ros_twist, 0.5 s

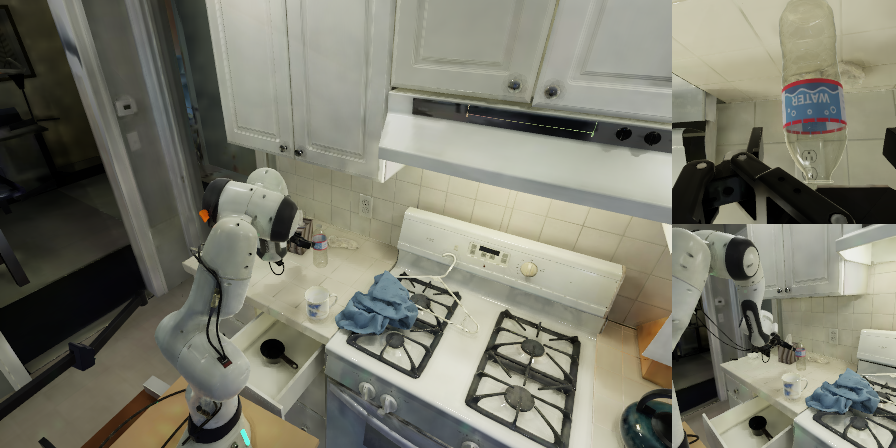R 702 161 156, 78 -31 -55, 37 93 0, 83. Camera -342 -504 980, 76 39 -52, 46 -89 0

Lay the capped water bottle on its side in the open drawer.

twist: {linear: {x: 0.050, y: -0.016, z: -0.027}, angular: {x: 0.00, y: 0.00, z: 0.00}}
gripper: {position: 0.083}
